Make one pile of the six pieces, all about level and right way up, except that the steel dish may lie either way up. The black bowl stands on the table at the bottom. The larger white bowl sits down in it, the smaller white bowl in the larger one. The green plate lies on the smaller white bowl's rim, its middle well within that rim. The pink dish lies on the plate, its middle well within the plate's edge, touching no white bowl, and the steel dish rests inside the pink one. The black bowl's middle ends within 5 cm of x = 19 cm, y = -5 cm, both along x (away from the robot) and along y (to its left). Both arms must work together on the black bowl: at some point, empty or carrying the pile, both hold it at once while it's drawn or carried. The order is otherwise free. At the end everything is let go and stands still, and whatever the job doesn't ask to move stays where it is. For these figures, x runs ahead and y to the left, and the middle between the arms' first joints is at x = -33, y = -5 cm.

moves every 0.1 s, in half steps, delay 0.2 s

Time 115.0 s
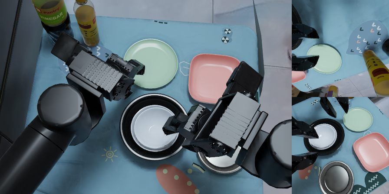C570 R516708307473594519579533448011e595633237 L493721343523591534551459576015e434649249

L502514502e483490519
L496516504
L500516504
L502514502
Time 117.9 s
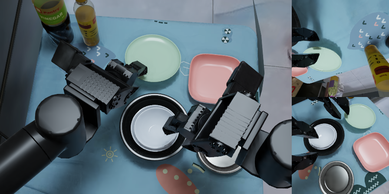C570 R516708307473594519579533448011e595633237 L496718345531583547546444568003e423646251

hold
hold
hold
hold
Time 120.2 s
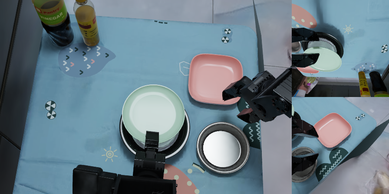C570 R551714327480595523562530428016e599629239 L504711302505578562508438578002e439657217

R502502506 L508520494
R492500500 L502514502
R494500500 L502510498
R494502500 L502506498500500500514
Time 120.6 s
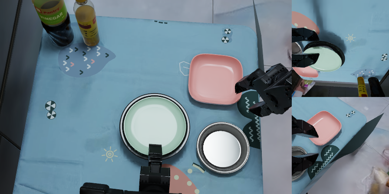C570 R557714331482596523559529425016e599628240 L505715297503579562505438578002e442657215

R494502500 L502504498500500500512
L502496492500500500510e495500512
L501488486e493500510
L503480484
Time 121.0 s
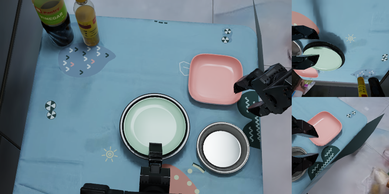C570 R556715331481596523559530425016e599628240 L505715297503578562505438578011e442657215

L503480486
L501484486
L501488486
L501490488
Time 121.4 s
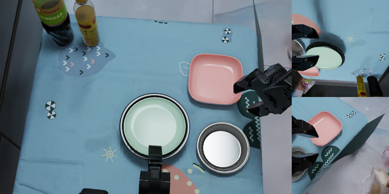C570 R556715331481596523560530425016e599628240 L505711295503578562505438578014e440657216

L501492488
L501492488
L501492488
L501494490
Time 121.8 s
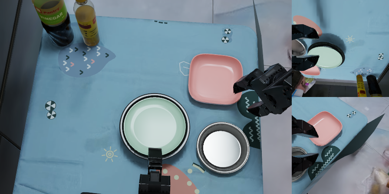C570 R556715331481596523560530425016e599628240 L505709293503578562505438578014e440657215

L502498494
L502500496
hold
hold
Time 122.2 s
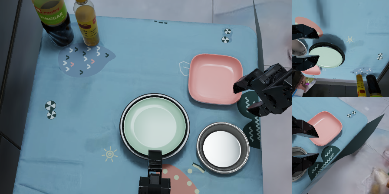C570 R556715331481596523560530425016e599628241 L505708292503578562505438578014e440657214

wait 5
R496518504 L498506498506502500500
R492538508 L496510498514504497500
R492550508 L493520490522506497500
R496550508 L491522488528506496500e475496449
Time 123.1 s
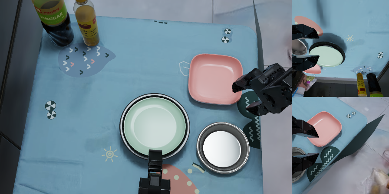C570 R555717332481595524560530426016e597629241 L505708292504576565505435575014e439657213

R498538506 L489526483526506497500e475494441
R498528504 L487530483526506497500
R502514502500498500483 L485528487526506499500
R502504500500498500483 L485530487526506499500
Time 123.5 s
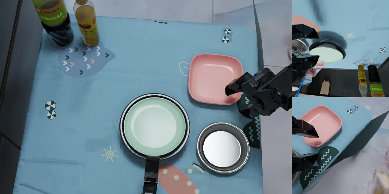C570 R553725333481595523560530425016e592631245 L504711291510559580506420559014e434656205

R504500500500500498489 L487528489528506496500
R506500500 L485530487526506499500
L487522491514504499500
R504502498 L492512496
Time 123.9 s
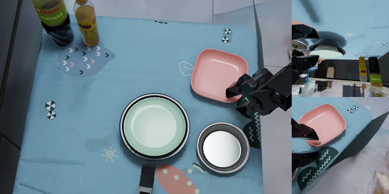C570 R553726334481595523560530426002e592631245 L502714289515540590506408540014e431655198

R500480494498500498498
R496462492496500498498
R492464500
R494470502500500498498 Le497504514
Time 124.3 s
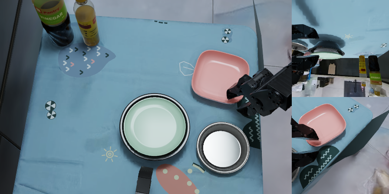C570 R553724332482596522561528426002e592631245 L501716288516537592506407536014e430654197

R498470498 Le497504516
R496472500498502500498 L502498504
R498478498
R498482500
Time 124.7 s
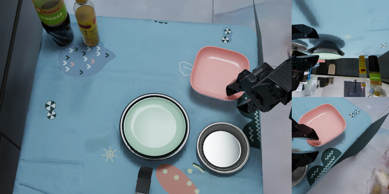C570 R552718332483596520561526425002e594630244 L501717288516537592506407536014e429654198

R498482502500500498498e498506496
R498486500e496506496
R492484500 Le497504516
R494486498 Le495504516
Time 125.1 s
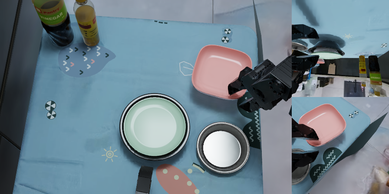C570 R552715332485597519561525425002e595630244 L501716289516537592506407536014e429655199

R500490500
R502496502
hold
hold
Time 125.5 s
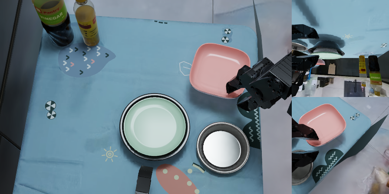C570 R551713331484597520561525425002e595630243 L501717289516537592506407536014e429655200

hold
hold
hold
hold
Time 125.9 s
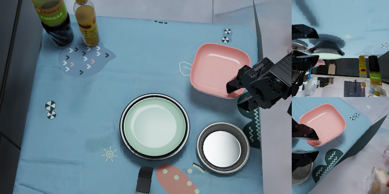C570 R551713331484597520561525425002e595630243 L501717288516537592506407536014e429655201

hold
R483490485
R464480468
R446474457
R443472455502500502498
R448474459
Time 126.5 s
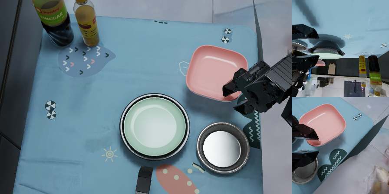C570 R547710328485597519560525424002e596631241 L501717289516537592506407536014e429655201

R446478457
R443480455502502502498
R441482453
R437488449
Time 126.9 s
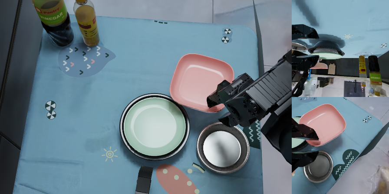C570 R537705320485597521559526424002e596634236 L501717289516537592506407536014e429655201

R437492451502500502498
R437496451
R437502447e490512493
R437504447500500502498e488512497
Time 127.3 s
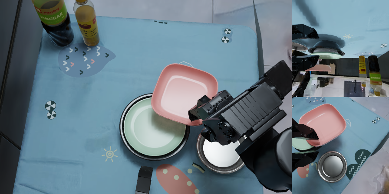C570 R527703311485596523558527423002e594637232 L501717289516537592506407536014e429655201

R441504451
R450526459500500504498
R462546468
R481538479
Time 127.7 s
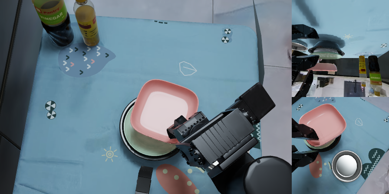C570 R516704302484596524557528423002e591640231 L501717289516537592506407536014e429655201

R489522491
R496518500e502496508
R496516496e503494510
R500510498
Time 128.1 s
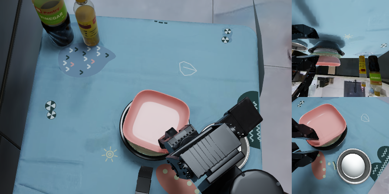C570 R512710299483596523556529422002e588642229 L501717289516537592506407536014e429655201

R500504500500500500514
R498502498500500500514
R500492496500498500512
R502484494500498500505
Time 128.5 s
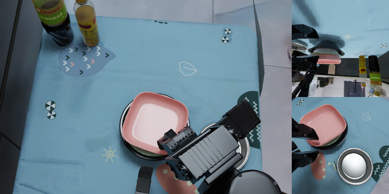C570 R512712299483596523556529422007e589642230 L501717289516537592506407536014e429655201

R505460490
R507440488e525480509
R504458494e519484509
R498484498
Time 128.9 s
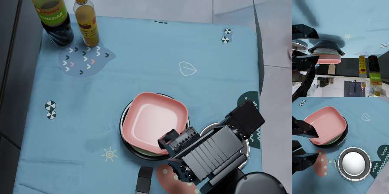C570 R514706297484596522557528423015e591640230 L501717289516537592506407536014e429655201

R496500494
hold
hold
hold
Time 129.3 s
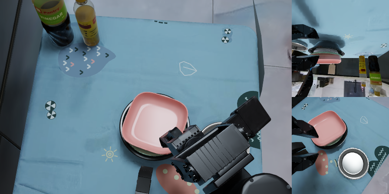C570 R514703296483596523557529423015e593638230 L501717289516537592506407536014e429655201

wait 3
R526508495504504502500
R551518489508508504500
R571526484506510504500
R567524482506508506500
R569524484508508504500
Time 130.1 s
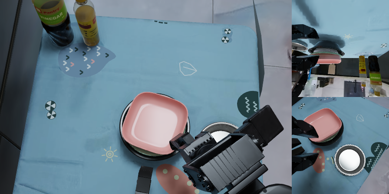C570 R520705295482595527554533422015e598636225 L501717289516537592506407536014e429655201

R545516485504506502500
R545516485502506504500
R555518489506506506500
R571524486506508502500
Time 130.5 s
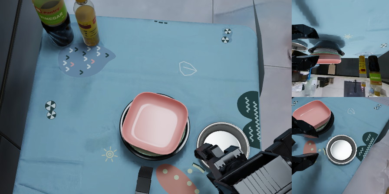C570 R532709292481593533549538421015e606630217 L501717289516537592506407536014e429655201

R545518487504506502500
R537514490504504502500
R536512492504504504500
R540514492502504502500e513482477
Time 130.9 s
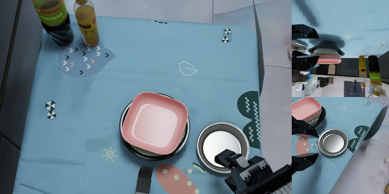C570 R542712291480590538544543421015e612623212 L501717289516537592506407536014e429655201

R532512492502504500500e507488482
R526508495502504500500
R520506497
R518506497502502502500
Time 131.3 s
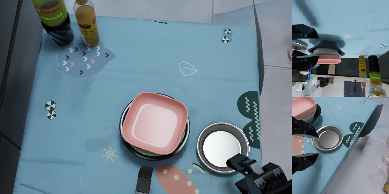C570 R548715289479589540541545421015e614619208 L501717289516537592506407536014e429655201

R518506497
R518506495502502500500
R516504499
R512504497
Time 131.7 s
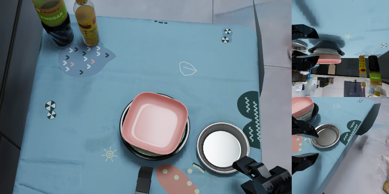C570 R551716288479588542540547421015e616617207 L501717289516537592506407536014e429655201

R508502500
hold
hold
hold
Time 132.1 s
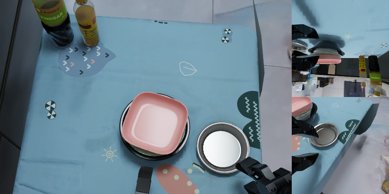C570 R553716288479588542540547421015e616617207 L501717289516537592506407536014e429655201

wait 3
R496518508
R491536517
R487546521
R489546521
R493536516
R493526510
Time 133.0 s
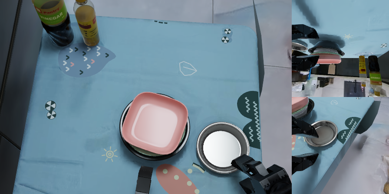C570 R551723291479588542540547421015e613622208 L501717289516537592506407536014e429655201

R496512506500502500484
R496504502500502502484
R496500500500500502490
R498500500500500500493
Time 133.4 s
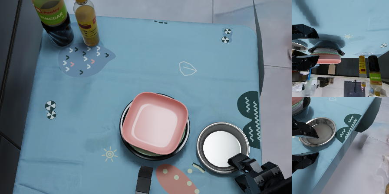C570 R551727293479588542539547421008e610626209 L501717289516537592506407536014e429655201

R498502498500500500493
R498502498500500500493
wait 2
R494478498496500498493
R490456501494500496493
R485430511494500496493
